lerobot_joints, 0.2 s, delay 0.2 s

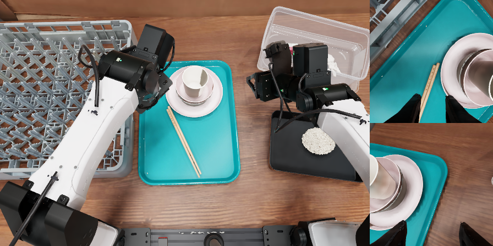R joints 7 90 62 -23 -19 -2, 410 -146 156, 58 38 -72, 34 -92 -21, 42. L joints -23 98 90 -65 -10 -65, 360 134 189, 33 5 -94, 66 -73 20, 21. Camera 65 39 788, 33 2 -94, -2 -100 -2
{"right_j1.pos": 6.9, "right_j2.pos": 90.0, "right_j3.pos": 62.0, "right_j4.pos": -23.1, "right_j5.pos": -18.8, "right_j6.pos": -1.6, "right_grip.pos": 48, "left_j1.pos": -23.0, "left_j2.pos": 97.7, "left_j3.pos": 90.1, "left_j4.pos": -65.5, "left_j5.pos": -10.2, "left_j6.pos": -65.2, "left_grip.pos": 24}

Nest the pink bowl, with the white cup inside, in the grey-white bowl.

{"right_j1.pos": 6.9, "right_j2.pos": 90.0, "right_j3.pos": 62.0, "right_j4.pos": -23.1, "right_j5.pos": -18.8, "right_j6.pos": -1.6, "right_grip.pos": 48, "left_j1.pos": -22.4, "left_j2.pos": 97.2, "left_j3.pos": 90.2, "left_j4.pos": -66.0, "left_j5.pos": -8.9, "left_j6.pos": -63.9, "left_grip.pos": 25}
